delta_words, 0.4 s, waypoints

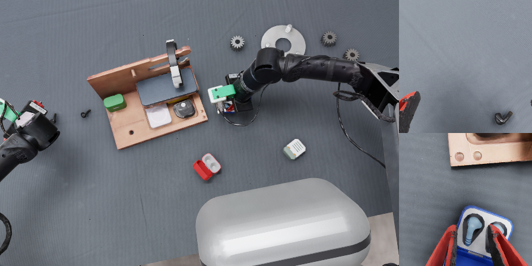R 81 983 333, -34 94 -7, -25 -2 97, 25. L -471 920 266, -57 75 34, 51 -1 86, 98. Camera 1024, 0 97 25, 100 0 0

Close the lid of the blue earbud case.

R right 8 up 44 away 7 tipaway 0 open 15 L right 0 tipaway 0 open 1
